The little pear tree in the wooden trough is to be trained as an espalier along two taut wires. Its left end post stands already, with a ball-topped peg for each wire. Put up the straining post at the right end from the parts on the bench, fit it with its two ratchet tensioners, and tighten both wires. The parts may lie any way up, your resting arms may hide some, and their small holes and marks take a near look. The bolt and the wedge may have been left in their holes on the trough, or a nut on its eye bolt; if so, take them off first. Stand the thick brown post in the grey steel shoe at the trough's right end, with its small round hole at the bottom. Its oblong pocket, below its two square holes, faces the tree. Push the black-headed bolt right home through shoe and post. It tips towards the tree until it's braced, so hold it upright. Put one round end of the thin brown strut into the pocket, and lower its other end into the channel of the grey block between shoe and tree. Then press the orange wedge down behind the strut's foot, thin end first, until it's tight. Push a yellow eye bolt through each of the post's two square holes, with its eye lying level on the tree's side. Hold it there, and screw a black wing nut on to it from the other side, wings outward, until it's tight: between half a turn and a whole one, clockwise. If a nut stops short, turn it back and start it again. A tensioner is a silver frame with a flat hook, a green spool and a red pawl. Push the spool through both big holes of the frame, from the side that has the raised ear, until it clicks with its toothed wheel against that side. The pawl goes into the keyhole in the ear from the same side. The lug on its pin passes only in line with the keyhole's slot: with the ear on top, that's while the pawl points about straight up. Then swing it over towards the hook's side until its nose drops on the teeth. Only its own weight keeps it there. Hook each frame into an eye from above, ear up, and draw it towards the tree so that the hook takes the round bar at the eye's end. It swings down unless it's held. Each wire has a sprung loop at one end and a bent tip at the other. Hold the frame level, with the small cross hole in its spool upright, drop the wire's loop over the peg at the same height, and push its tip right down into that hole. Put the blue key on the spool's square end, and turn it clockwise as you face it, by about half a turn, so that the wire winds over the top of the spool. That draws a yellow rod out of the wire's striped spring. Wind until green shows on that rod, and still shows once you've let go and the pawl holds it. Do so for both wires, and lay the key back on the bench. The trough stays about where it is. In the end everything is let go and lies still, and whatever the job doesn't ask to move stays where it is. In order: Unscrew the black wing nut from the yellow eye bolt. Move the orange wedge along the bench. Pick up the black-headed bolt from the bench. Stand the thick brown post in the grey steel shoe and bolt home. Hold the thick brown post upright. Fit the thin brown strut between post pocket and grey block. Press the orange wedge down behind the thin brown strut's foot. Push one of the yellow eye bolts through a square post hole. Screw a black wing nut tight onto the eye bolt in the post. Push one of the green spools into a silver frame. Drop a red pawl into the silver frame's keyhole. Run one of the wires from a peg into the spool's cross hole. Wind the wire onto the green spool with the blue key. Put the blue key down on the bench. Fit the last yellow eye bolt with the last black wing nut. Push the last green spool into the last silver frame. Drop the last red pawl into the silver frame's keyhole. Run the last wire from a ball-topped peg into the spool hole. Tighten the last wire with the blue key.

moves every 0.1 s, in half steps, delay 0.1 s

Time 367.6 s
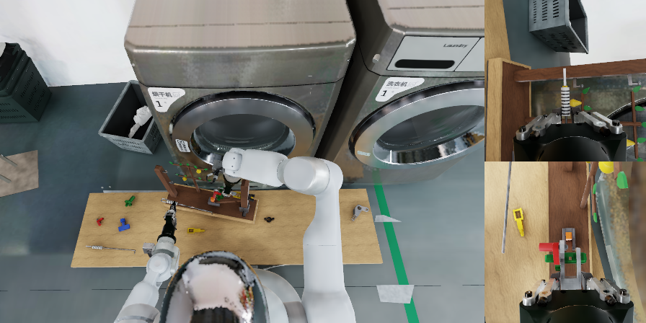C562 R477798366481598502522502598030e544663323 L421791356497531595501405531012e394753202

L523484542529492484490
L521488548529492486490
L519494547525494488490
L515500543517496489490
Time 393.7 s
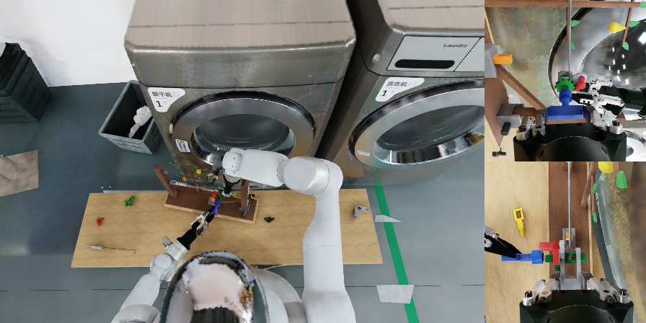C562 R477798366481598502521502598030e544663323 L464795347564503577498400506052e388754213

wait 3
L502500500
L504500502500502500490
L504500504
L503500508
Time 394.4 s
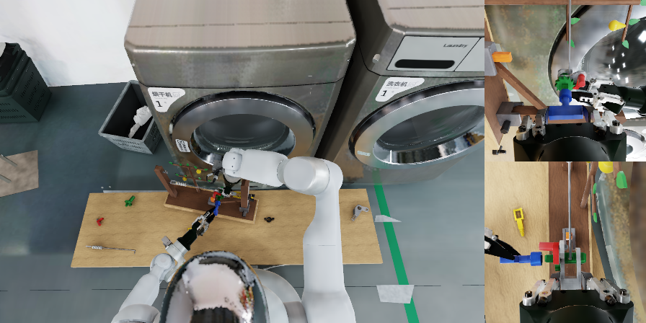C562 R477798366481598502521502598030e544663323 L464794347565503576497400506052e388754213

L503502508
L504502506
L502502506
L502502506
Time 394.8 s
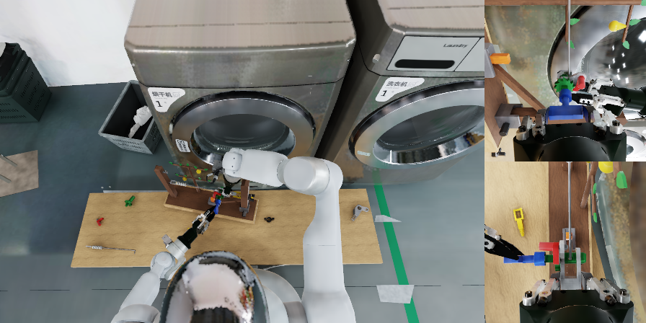C562 R477798366481598502521502598030e544663323 L465795348565503576498400506052e388755215

L501500508
L503500508
L503500508
L503500508
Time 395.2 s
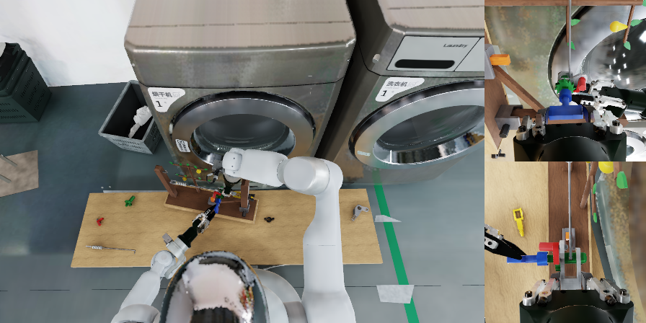C562 R477798366481598502522502598030e544663323 L465795349565503576498400506052e388755215

L503500508
L500500500
L500500500
hold
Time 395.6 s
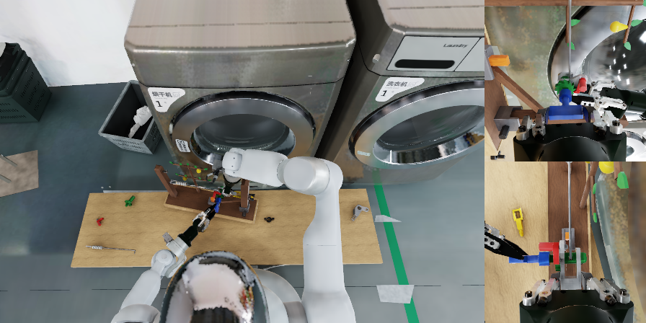C562 R477798366481598502521502598030e544663323 L465795350565503576497400506052e388756216

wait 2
L500500504
L502500506
L501500508
L501500508
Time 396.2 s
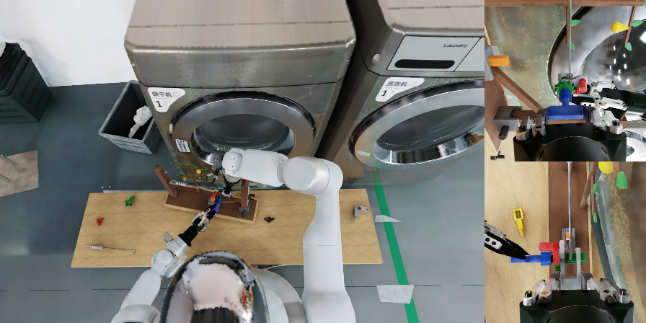C562 R477798366481598502521502598030e544663323 L465795351565503576498400506052e389756216

L501500508
L502500506
L502500506
L501500508
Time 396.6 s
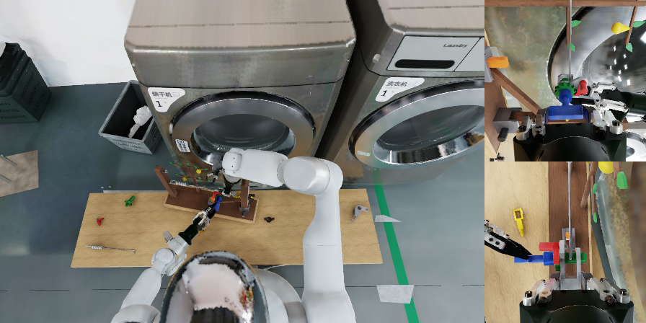C562 R477798366481598502522502598030e544663323 L465795352565503576498400506052e389756217

L501500508
L502500506e493498510
L500500500
R498502496 L500500500
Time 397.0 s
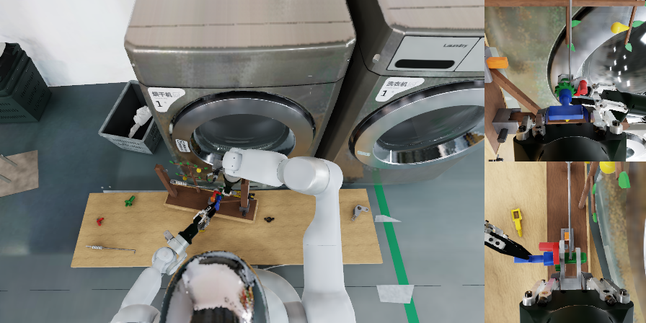C562 R477797367481598503522501598030e544663323 L465795353565503576497400506052e388756218

R498502496
R498502496
R498502496 L496500498
R500502496 L492498495
R500502496 L492498495503498516490
L494498500506498532490
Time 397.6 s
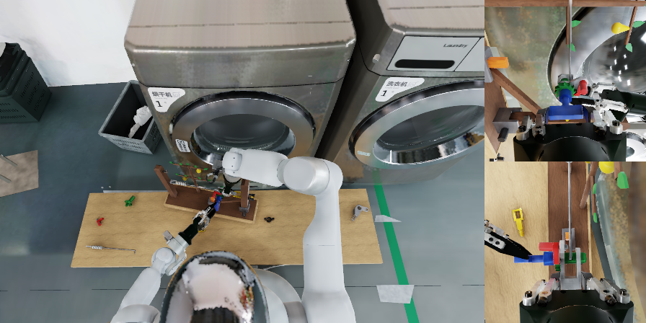C562 R477798366481598502522502598030e544663323 L465795352564505576502400505052e387755218

L494496502508500537490
L494496502508500537490
L496498502507500539490
L496498502509500539490
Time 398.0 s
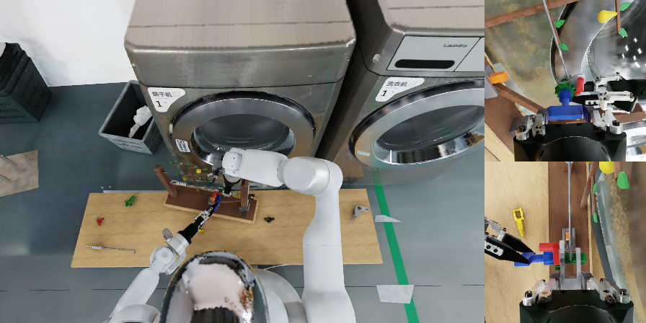C562 R477798366481598502522502598030e544663323 L465794352561519577530405500052e382752217

L496498502510500537490
L496498502508500537490
L496498502507500539490
L496498502507500539490
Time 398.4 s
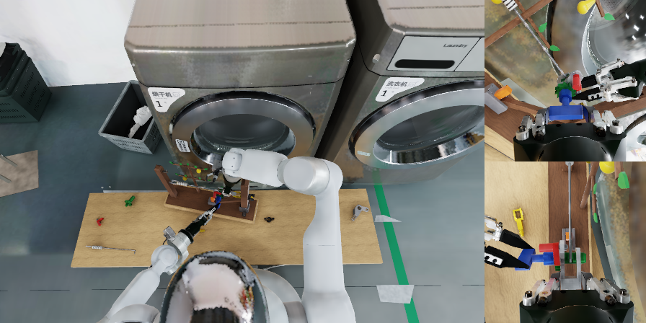C562 R477798366481598502522502598030e544663323 L466794352556529577552415495052e380749218

L496498502508500537490e498500504
L496498502510500537490e502502504
L496498502508500537490
L496498502508500537490
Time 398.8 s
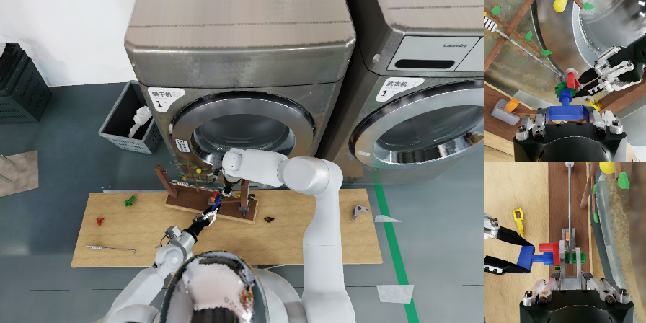C562 R477798366481598502522502598030e544663323 L466794352546540579575435489052e379749220

L496498502509500539490
L496498502507500539490
L496498502508500537490
L496498504510500537490
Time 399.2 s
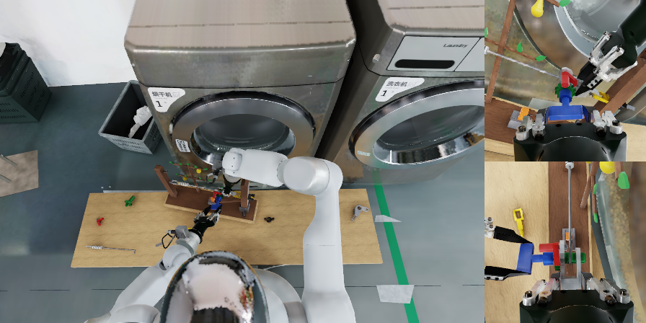C562 R477798366481598502522502598030e544663323 L466794351534546582590460485052e379750224

L496500504507500539490
L496498504507500539490
L496498504510498537490e523520514
L496500502510498537490e525522512
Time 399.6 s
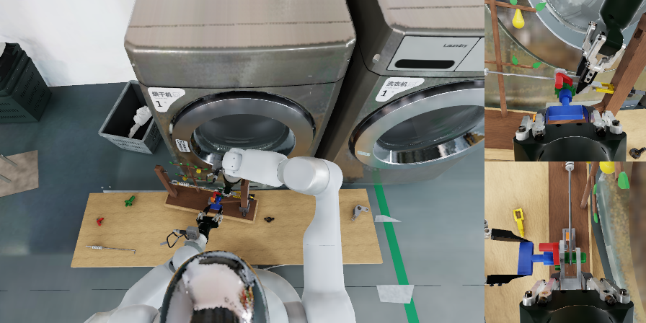C562 R477798366481598502521502598030e544663323 L466794351523549584597484483052e382753228

L494500502508500537490
L496498504507500539490
L496498504509500539490
L494500504509500539490
